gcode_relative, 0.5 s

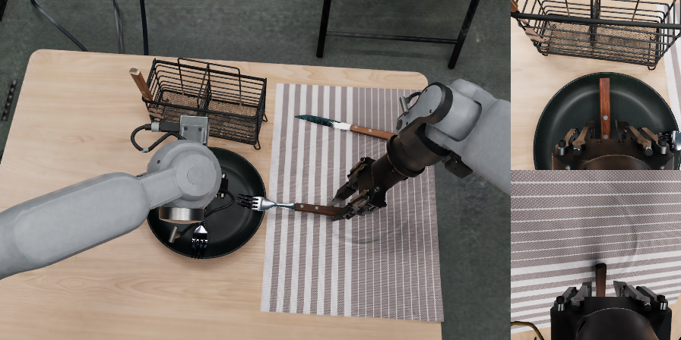R 514 -77 21, -20 51 -84, -98 -4 21, 31. L 537 154 32, 36 1 -93, 2 -100 0, 31. Camera 109 33 1030, 42 3 -90, 8 -100 0

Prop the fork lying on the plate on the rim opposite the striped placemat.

T1 G91 G1 X0.0 Y0.0 Z0.0 A0.0 B0.0 C0.0 S32.4
T2 G91 G1 X0.1 Y-0.5 Z-0.9 A0.0 B0.0 C0.2 S0.0
